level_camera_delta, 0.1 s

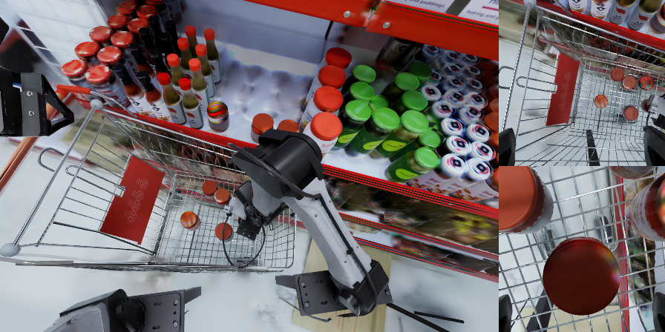R 37 790 179, -19 98 10, 35 -3 94, 91. L -282 242 189, -4 87 49, 100 1 7, 87. Camera 562, 5 89 45, 100 -5 0

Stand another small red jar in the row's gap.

R499524502502502497501 L500500500500500500499
